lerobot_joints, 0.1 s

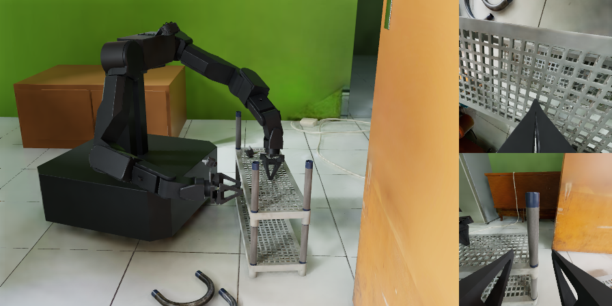R joints -6 28 -4 -72 -22 34 -10, 493 -340 340, 93 38 0, 38 -93 -1, 62. L joints 65 0 -91 45 -29 -55 19, 521 -40 263, 4 -31 -95, -56 78 -28, 0. Camera 946 -1666 972, -32 88 -34, 94 34 0
{"right_j1.pos": -5.5, "right_j2.pos": 28.2, "right_j3.pos": -4.4, "right_j4.pos": -71.5, "right_j5.pos": -22.1, "right_j6.pos": 33.9, "right_j7.pos": -10.2, "right_grip.pos": 62, "left_j1.pos": 65.3, "left_j2.pos": -0.1, "left_j3.pos": -90.9, "left_j4.pos": 45.1, "left_j5.pos": -28.6, "left_j6.pos": -55.3, "left_j7.pos": 19.4, "left_grip.pos": 0}

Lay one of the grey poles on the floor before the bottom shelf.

{"right_j1.pos": -5.5, "right_j2.pos": 28.2, "right_j3.pos": -4.4, "right_j4.pos": -71.5, "right_j5.pos": -22.1, "right_j6.pos": 33.9, "right_j7.pos": -10.2, "right_grip.pos": 62, "left_j1.pos": 63.9, "left_j2.pos": -0.5, "left_j3.pos": -91.1, "left_j4.pos": 45.4, "left_j5.pos": -28.5, "left_j6.pos": -55.2, "left_j7.pos": 18.8, "left_grip.pos": 0}
